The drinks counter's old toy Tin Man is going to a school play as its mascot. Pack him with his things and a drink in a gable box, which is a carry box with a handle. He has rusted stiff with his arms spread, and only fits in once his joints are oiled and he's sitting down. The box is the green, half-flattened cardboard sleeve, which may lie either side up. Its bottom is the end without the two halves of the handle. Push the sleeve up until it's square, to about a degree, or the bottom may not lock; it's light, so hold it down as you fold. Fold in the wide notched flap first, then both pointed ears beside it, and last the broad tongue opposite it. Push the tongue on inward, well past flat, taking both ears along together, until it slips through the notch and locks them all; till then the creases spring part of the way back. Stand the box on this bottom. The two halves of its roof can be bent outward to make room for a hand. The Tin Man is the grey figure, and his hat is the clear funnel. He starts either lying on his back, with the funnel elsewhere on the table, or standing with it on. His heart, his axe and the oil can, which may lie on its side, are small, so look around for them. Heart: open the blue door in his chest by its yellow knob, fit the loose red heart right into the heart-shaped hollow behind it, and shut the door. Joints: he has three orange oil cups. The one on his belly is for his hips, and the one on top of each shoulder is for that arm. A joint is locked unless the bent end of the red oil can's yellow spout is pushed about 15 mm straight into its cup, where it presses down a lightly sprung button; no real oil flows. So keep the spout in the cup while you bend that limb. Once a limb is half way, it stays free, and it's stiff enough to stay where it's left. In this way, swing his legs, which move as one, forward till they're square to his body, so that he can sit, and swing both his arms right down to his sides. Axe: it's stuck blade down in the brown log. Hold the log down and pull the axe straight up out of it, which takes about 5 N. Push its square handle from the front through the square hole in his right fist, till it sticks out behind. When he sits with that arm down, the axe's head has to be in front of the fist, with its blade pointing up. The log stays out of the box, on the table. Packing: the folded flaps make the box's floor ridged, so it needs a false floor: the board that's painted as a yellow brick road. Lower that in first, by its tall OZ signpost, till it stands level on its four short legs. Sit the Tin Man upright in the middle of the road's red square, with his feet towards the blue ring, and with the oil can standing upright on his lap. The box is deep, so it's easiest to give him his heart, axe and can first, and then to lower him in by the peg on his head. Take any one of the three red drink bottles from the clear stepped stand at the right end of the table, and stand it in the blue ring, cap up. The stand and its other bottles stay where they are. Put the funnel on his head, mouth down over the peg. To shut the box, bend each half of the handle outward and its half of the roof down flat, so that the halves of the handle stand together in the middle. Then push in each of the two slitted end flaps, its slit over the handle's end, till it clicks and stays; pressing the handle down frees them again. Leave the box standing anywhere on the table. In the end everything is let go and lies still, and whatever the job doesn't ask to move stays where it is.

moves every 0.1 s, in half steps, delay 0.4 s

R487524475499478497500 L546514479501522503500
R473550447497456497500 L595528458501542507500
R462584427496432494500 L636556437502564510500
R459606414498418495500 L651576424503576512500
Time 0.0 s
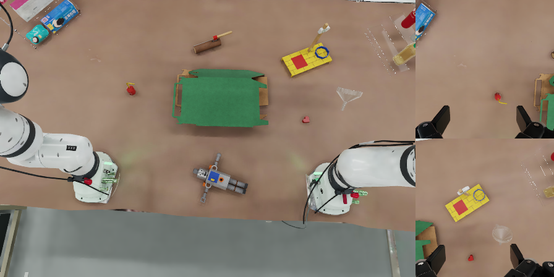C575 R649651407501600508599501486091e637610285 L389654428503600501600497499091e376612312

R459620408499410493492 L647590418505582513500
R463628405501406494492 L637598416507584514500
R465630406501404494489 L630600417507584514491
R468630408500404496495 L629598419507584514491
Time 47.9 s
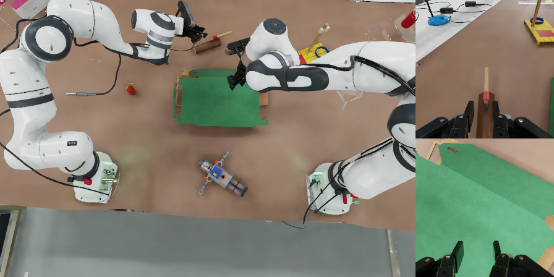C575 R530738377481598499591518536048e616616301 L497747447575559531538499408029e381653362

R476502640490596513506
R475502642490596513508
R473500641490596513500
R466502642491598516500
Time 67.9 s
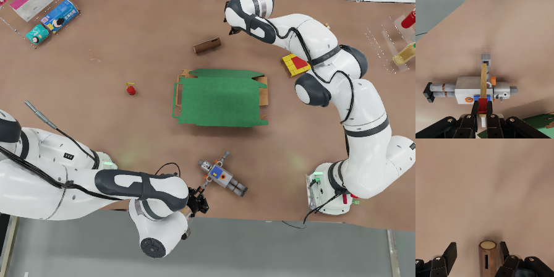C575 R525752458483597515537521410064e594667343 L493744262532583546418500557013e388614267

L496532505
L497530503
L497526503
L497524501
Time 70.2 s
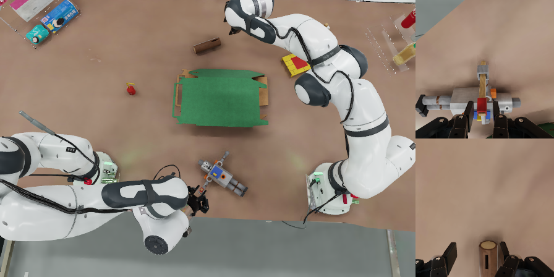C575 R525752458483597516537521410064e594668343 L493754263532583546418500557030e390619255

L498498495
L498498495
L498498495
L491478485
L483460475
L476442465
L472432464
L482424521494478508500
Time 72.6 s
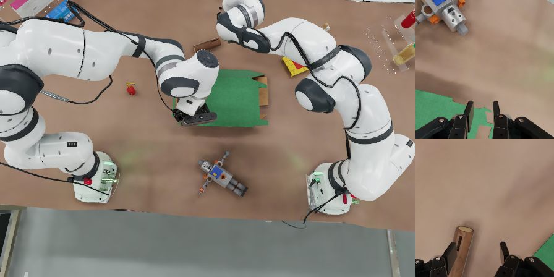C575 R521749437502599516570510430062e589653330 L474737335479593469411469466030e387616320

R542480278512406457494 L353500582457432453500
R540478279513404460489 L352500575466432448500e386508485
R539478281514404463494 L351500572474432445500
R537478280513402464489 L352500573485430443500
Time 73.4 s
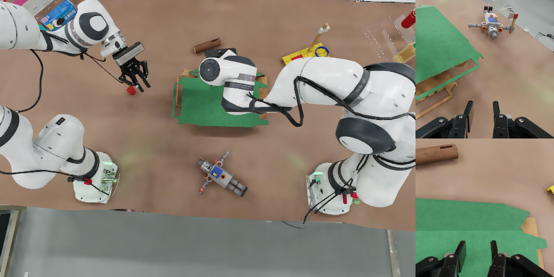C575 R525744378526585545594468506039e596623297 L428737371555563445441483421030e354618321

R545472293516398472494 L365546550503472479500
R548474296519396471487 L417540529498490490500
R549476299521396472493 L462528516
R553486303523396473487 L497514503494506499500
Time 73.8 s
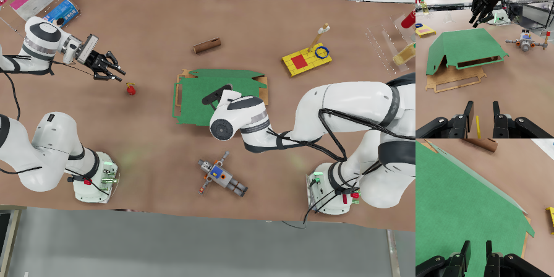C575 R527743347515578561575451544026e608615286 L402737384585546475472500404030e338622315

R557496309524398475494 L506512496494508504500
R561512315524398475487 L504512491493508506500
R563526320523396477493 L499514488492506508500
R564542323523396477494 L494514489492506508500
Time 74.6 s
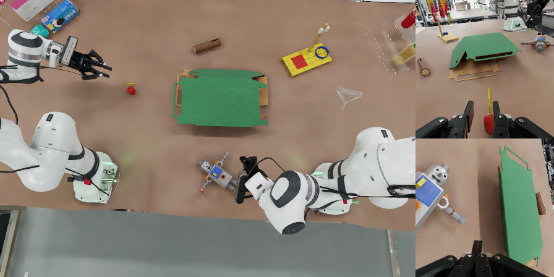C575 R537745287467566567496428569000e629610273 L393740389590540482478504402030e327629315

R537666400512432483500 L495514487492504508500
R526638440506460485500 L495514487492504508500
R519600460502480490500 L495514487492504508500
R509556469499490493500 L494512489491504505500
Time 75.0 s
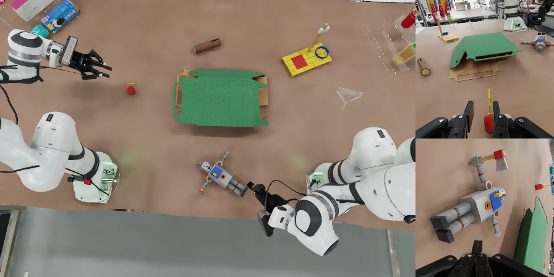C575 R543755264441562552459422547000e625611268 L393740389590540482478504402030e327629315

R504524476498492499500 L497510492494504504500
R504508482497492501500 L497504497
R508502486497492501500
R509500489497490501500
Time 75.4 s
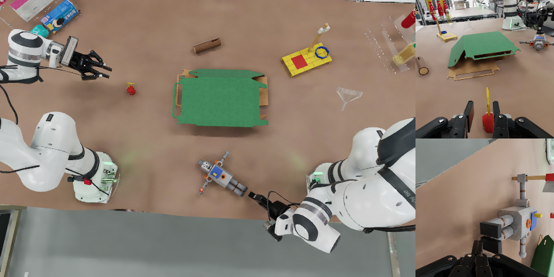C575 R546771259439564546448423538000e608616264 L392741388589542480477502403030e327629315

R511500490497490501500
R511500490497492501500
R513502490497492501500
R513502490497492501500
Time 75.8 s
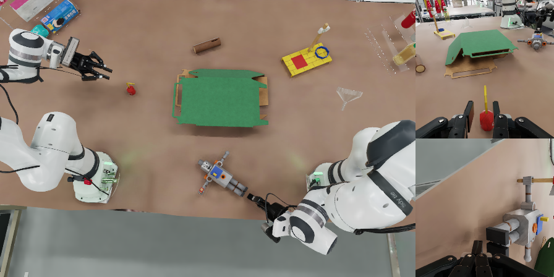C575 R545772258439564546448424538000e605617264 L392742387588542479476501403030e327629315

R513502490497492501500 L501498498
R513502490497492501500 L501498498
R513502490497492501500 L501498498
R513502495497494501500
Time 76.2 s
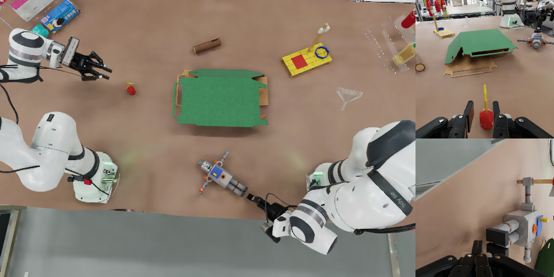C575 R545772257439564546448424538000e605617264 L392742388588543479476501403030e327629316

R513500499
R508498501
R504498502
R502496501
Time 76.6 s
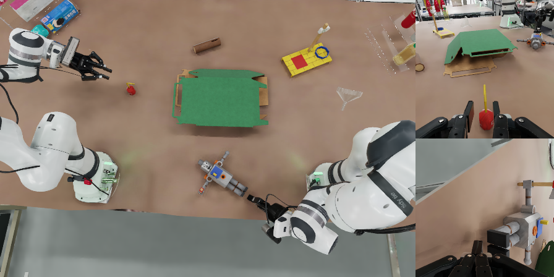C575 R546772256437564544447424537000e605617264 L392742387588543478476500403030e327629316

R501496503
R504496502 L515518496500496500500
R504496502 L529538493500492500500
R504496502 L546556490500490500500
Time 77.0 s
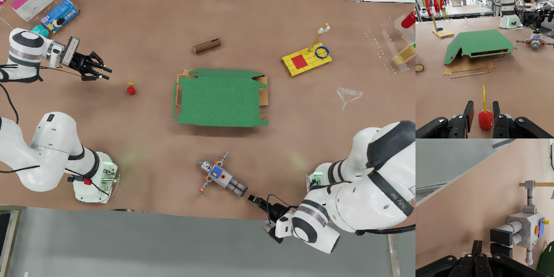C575 R546772256437565543447424537000e605617264 L392742387588542478476500403030e326630316

R503496503 L558564488500488500500
R501496503 L552550492501488498500
R501496503 L548538495503490499500
R502496501 L542528499504492500500
R502496501 L539524500504494500500
R502496501 L537522501504494500500
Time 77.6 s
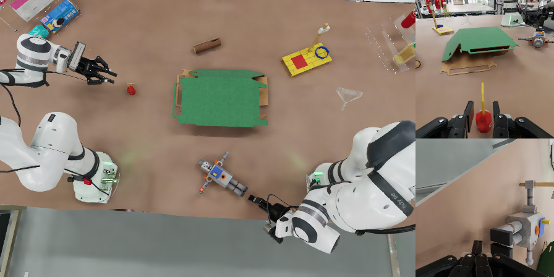C575 R547772256437565543447424537000e605617264 L398749385588542479478498402030e325632318

R502496501 L530518500506494501500
R502496501 L526518500506494501500
R500496500 L524516500506494501500
R499496502 L520514500504494500500
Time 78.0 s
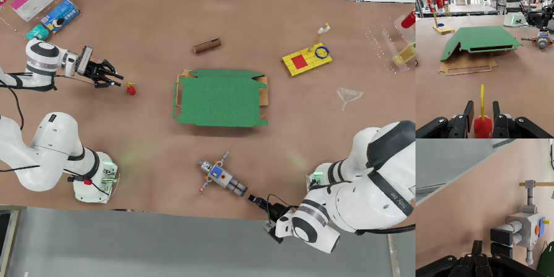C575 R547772256437565543447424537000e605617264 L403752384589542480479498402030e323634320

R499496502 L522514501504494500500
R499496502 L522514501504494500500
R499496502 L520514500506496501500
R500494500 L515512500506496501500
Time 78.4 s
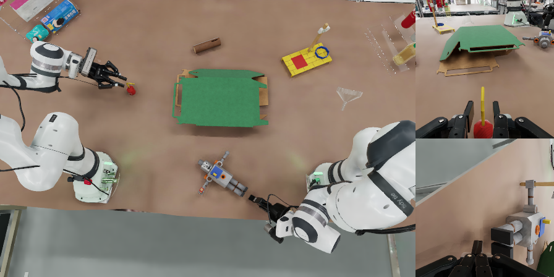C575 R547772256437565543447424537000e605617264 L406754384589542480479498402030e323635321

R500496500 L510510502506496501500
L507510503506494501500
L507510503504494500500
L507508503504494500500
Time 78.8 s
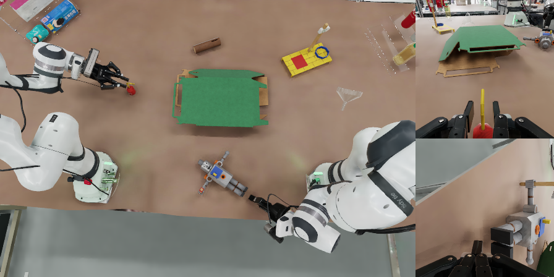C575 R547772256437565543447424537000e605617264 L408754383589541480479498402030e323636322

L507508503504494500500
L507508503505494502500
L505508502505494502500
L505508502505496502500
L506506501505496502500
L506506501505496502500
L506506501505496502500
R501470498 L506506501505496502500
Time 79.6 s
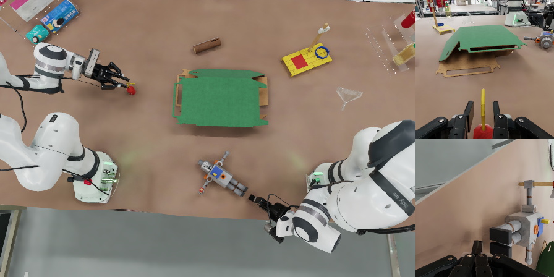C575 R547772256437564543447423537000e607616264 L408755383589541481480498402030e323636322

R501440498 L506506501505496502500
R501420498 L506506501
R483408510 L503504499
R465406520
R458418527
R445436535
R436450542
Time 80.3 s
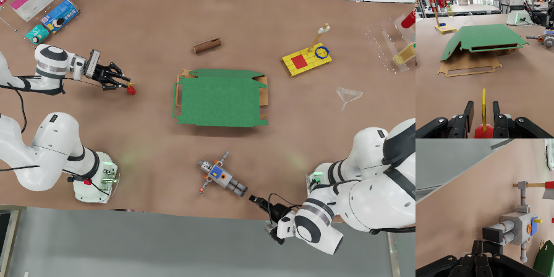C575 R546765255437565543448424538000e616613266 L409756384589542483481500402030e323636322

R434464541502500495500
R423478541501498494500 L498498499500500500470
R416490542501498494500 L499498497500500500470
R416498542501498494500 L499498497500500500472
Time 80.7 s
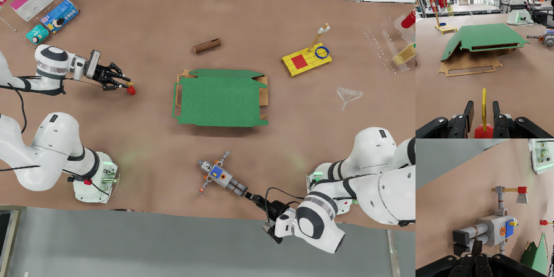C575 R538753260435563543449422537000e628610268 L409756384589542483481500402030e323636322

R414510543499498493500 L501498498500500500482
R411520544500498491500 L500498500500500500492
R414524543500498491500 L500498500500500500494
R413538545500498491500 L500486504500500500494
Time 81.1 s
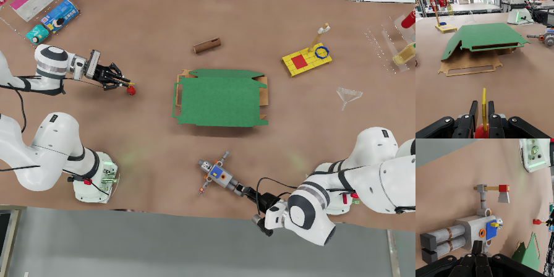C575 R528748267435562544450421537000e628610270 L409756384589542483481500402008e323635322

R414548543500498491500 L503472508500500500494
R420552537498498490500 L502466510
R442548523497498492500 L500456511
R461538509497498492500 L499448508
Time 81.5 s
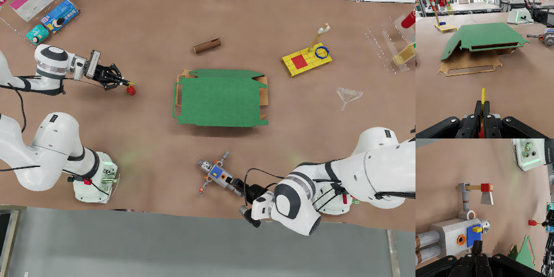C575 R517747275435561544450421536000e621611273 L409756384589543483481500402006e324635322

R476530500496498494500 L498456504
R482524496498498495500 L497456503495500498494
R486524498 L497460503493500497494
R487524499 L497458503493500497494
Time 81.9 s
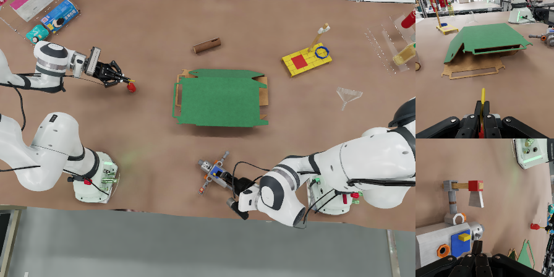C575 R509751280436562545449422536000e613613275 L410751386589544484481503402006e326632321

R487526499 L497460503493500497494
R487524501 L497468503493500497494
R485526500 L495476502495500498494
R485530500 L495480502495500496494
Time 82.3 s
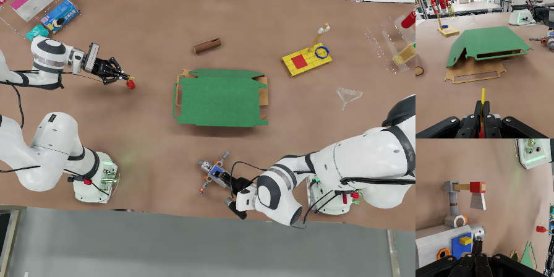C575 R509752279436563544448422536000e610614276 L411747387588544484481502402006e329630319

R486528503 L495482502495498496494
R486532503 L495482502493498495494
R485532504 L495482502493500495494
R485528504 L496482500495500496494
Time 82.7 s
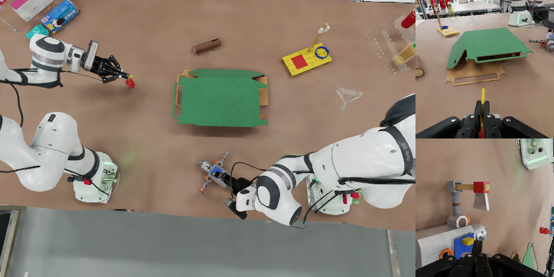C575 R509754279436564544448423536000e609614276 L411745387588544484481502402006e330628318

R484524506 L496484500495500496494
R483520508 L496484500495500496494
R483516508 L496484500495500496494
R483514508 L496484500495500496494
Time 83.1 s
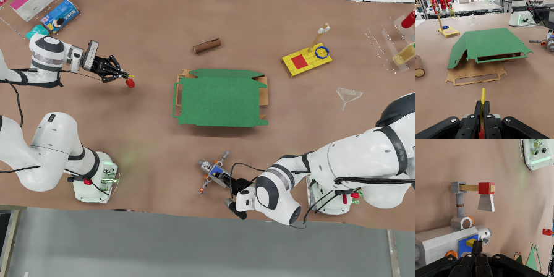C575 R509756278436564543447424536000e608615276 L411745387588544484481502402006e330628318

R485514509 L496484500495500496494
R485514509 L495486502495500496494
R485514509 L494488504
R486514507 L497494503
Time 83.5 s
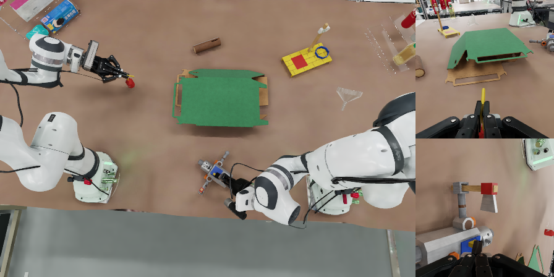C575 R509757278437565542447424536000e607615276 L411745387588544484481502402006e330628318

R486514507 L499496502
R486514507
R489512506
R490510507
